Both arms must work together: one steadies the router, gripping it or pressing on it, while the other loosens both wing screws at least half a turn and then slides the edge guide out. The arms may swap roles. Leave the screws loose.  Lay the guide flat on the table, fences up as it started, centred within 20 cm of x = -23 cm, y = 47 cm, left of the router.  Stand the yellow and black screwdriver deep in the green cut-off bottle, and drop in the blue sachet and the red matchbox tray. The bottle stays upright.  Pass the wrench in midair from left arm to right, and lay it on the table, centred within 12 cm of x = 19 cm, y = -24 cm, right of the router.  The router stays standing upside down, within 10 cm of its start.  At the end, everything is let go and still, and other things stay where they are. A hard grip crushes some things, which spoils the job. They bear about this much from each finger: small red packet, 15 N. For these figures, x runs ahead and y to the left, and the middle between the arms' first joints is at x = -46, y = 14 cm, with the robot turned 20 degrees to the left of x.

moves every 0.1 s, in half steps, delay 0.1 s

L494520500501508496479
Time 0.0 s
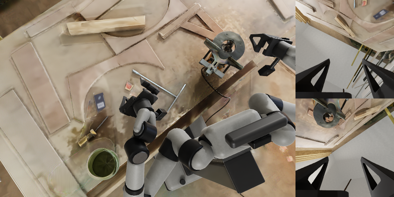C578 R611721356465562570409458492089e681748284 L494719305469561573436544437089e501749205

L485538500502516493479
L469576500503526487488
L459598501501534483500e520554505
L452620507499536482500e507554519
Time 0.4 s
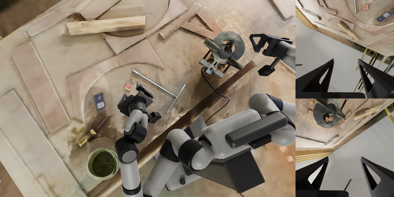C578 R611721356465562570409458492089e681748284 L490734306489564576429548449067e503754206

L453612519503538487500
L454612527500532492500
L453614534494528493500
L460608544491520496500
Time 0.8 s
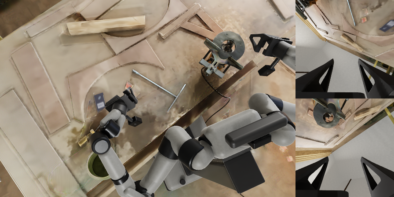C578 R611721356465562570409458492089e681748284 L483757311511566574423553465067e502761211

L461608553485514498500
L473608559479506500500
L474608563473496499500e454470538
L484610563462486498500e439434525
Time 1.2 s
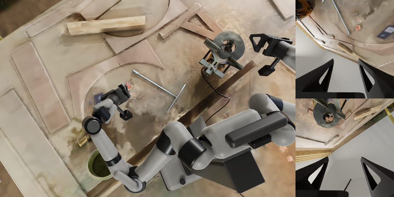C578 R611721356465562570409458492089e681748284 L477785323518577561421549462067e494762225

L489618557452482499500
L495612549445476497500
L488560530465482501500
L488552539465478501500
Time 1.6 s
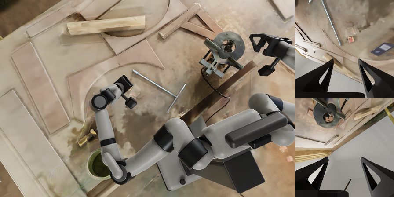C578 R611721356465562570409458492089e681748284 L479808331516592535430535438067e485753236

L504582543450470493500
L529606546439466484500
L524574547453470486500
L522552548463474487500
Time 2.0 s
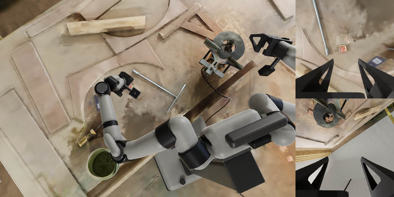C578 R611721356465562570409458492089e681748284 L480828336518598500446510416067e486754254

L519536530475482491500
L520530519481488491500
L512516507491494496500e507488531
L504504505e498484515
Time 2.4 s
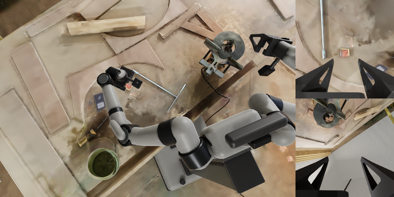C578 R611721356465562570409458492089e681748284 L483834339523597487454499411067e490756267

L495496504
L493494506
L497496505
L497498505
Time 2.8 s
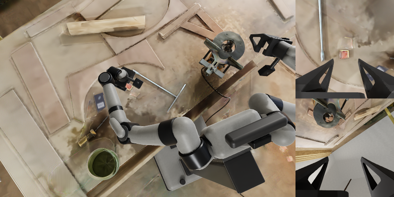C578 R611721356465562570409458492089e681748284 L483834339522597487454499411067e489755268

L499498502
L499498504
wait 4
L502516501
L504534501
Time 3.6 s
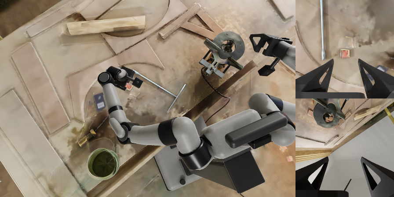C578 R611721356465562570409458492089e681748284 L483834341523597489455500411067e490756269

L506558498
L510570497
L512558497
L513538501
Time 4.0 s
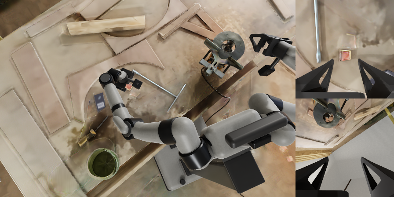C578 R611721356465562570409458492089e681748284 L482844341522597489456500410067e494758273

L506528500
L502524499
L502520499499502498495
L504516499499502498495
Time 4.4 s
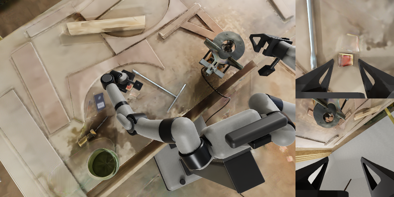C578 R611721356465562570409458492089e681748284 L483850341522597489456500410067e497759278

L506508500498502501495
L506504500498502501495
L501502498498502501495
L501502498498502501495
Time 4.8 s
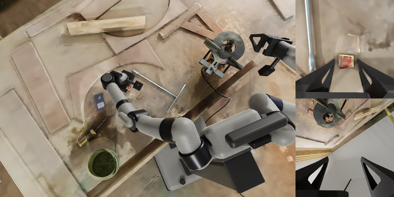C578 R611721356465562570409458492089e681748284 L483851341523597489455500410059e498759281

L499502496498502501495
L500502494498502501495
L501502498500500500495
L501502498500500500495
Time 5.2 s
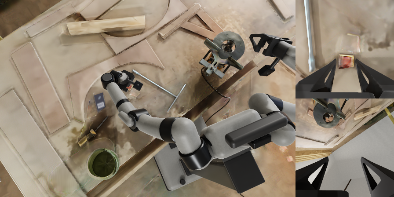C578 R611721356465562570409458492089e681748284 L483851341523597488455500411051e499759282

L499502496498500501495
L501502498500500500495
hold
hold
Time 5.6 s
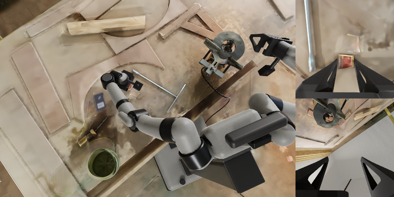C578 R611721356465562570409458492089e681748284 L483851341523597489455500411044e498759281

hold
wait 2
L500500500500500500495
L500500500500500500495
L500500500500500500495
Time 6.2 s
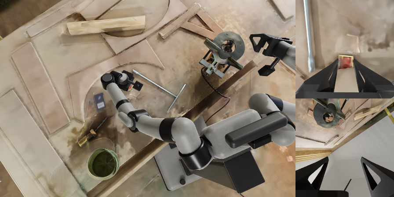C578 R611721356465562570409458492089e681748284 L483851340523597489455500411040e498759281

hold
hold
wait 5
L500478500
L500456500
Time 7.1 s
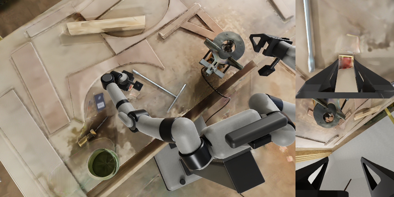C578 R611721356465562570409458492089e681748284 L484850341524596489455501411039e496758277

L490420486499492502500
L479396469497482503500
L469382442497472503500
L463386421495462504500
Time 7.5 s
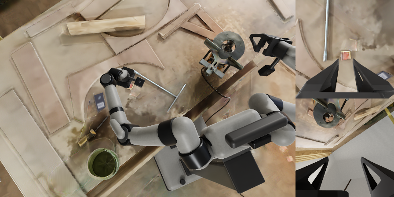C578 R611721356465562570409458492089e681748284 L485833340526596493463503407037e488753263

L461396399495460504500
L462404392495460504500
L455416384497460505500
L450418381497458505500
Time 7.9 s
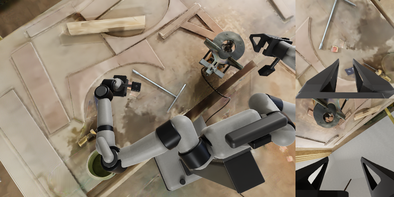C578 R611721356465562570409458492089e681748284 L479809320528596500494502400037e479725240

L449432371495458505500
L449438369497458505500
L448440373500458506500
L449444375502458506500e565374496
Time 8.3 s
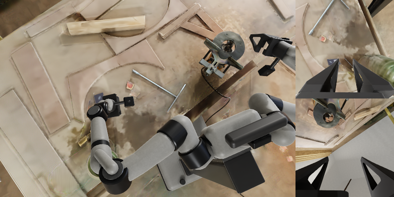C578 R611721356465562570409458492089e681748284 L473800297527596505521499402037e484696232

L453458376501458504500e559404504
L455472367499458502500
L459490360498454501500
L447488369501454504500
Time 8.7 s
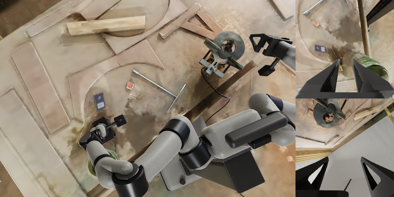C578 R611721356465562570409458492089e681748284 L465794267524596513553498415037e495678230

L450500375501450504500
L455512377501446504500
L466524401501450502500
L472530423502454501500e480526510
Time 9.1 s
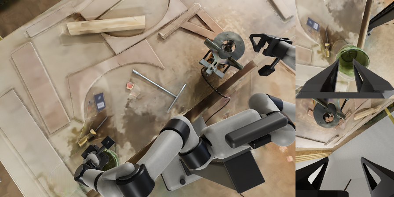C578 R611721356465562570409458492089e681748284 L457796242516597519580499441037e497677230

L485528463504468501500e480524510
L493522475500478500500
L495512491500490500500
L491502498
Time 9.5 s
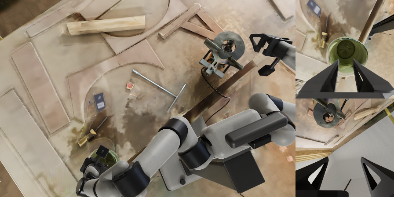C578 R611721356465562570409458492089e681748284 L455800237513596523589499455037e495680231

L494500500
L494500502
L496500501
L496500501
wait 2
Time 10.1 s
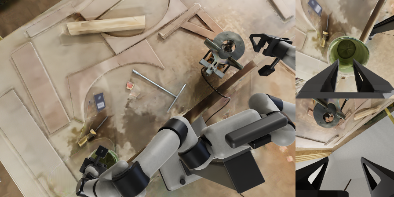C578 R611721356465562570409458492089e681748284 L455800237512596523589500455037e495680231

hold
hold
L505494517500514500531
L510488535500528500531
L521482581500546500520
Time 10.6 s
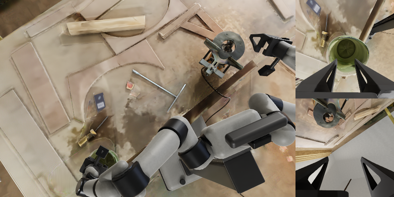C578 R611721356465562570409458492089e681748284 L455799237513597521586499449064e495680231

L534478621502558499500
L542486644501560498500
L543496640498554499500
L546508643500550500500
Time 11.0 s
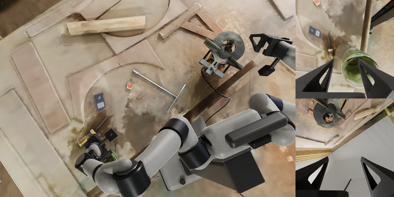C578 R611721356465562570409458492089e681748284 L461797264520597516560501420067e494679233

L553516645499550498500e464532520
L552524641499548498500e452552522
L554534634497546497500
L556548626495546495500
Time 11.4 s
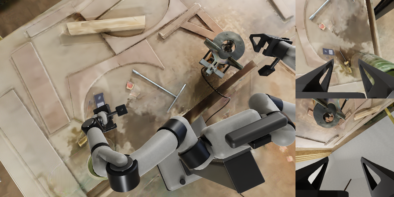C578 R611721356465562570409458492089e681748284 L468800294523597509531502405067e487691235

L556552632497546497500
L556554611498542494500
L540550568498526492500
L534560576498526494500
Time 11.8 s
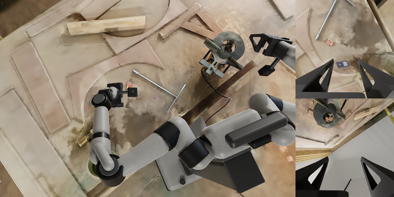C578 R611721356465562570409458492089e681748284 L478808317526597501502501400067e479722236

L530574602499540498500
L546584643503556497500e553674647
L549590638504558499500e554614670
L547582622504556501500e551562668
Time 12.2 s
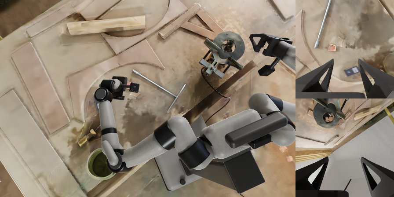C578 R611721356465562570409458492089e681748284 L480826331525596492477498403067e484751247

L533546582506536500500
L506522542504518501500
L491506519502508501500
L494500508e498486515
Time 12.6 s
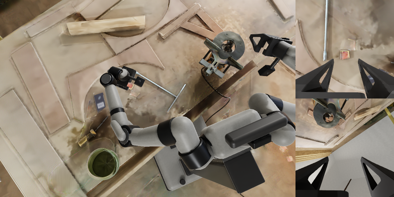C578 R611721356465562570409458492089e681748284 L485834340524596489459499409067e490758266

L493494506e493486504
L491492505
L490494501
L492496500
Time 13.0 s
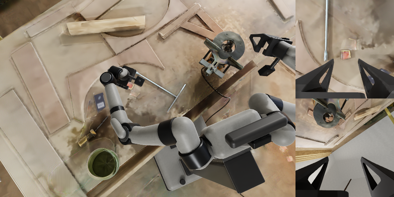C578 R611721356465562570409458492089e681748284 L485834342524596489458500409067e490757267

L494496500
L496496501
L497496503
L499498502
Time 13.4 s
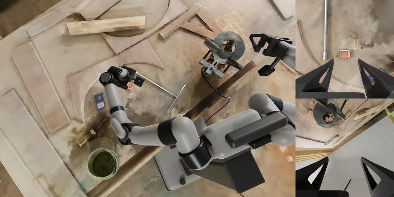C578 R611721356465562570409458492089e681748284 L485834341524596489458500409067e490757267

hold
hold
hold
L504518499500496500500
L504536499500492500500
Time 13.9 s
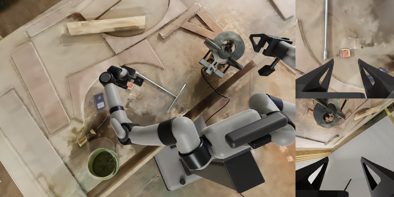C578 R611721356465562570409458492089e681748284 L484834342523597490458500409067e491757268

L506558500500488500500
L509574495498488499500
L512560497499494498500
L511540501
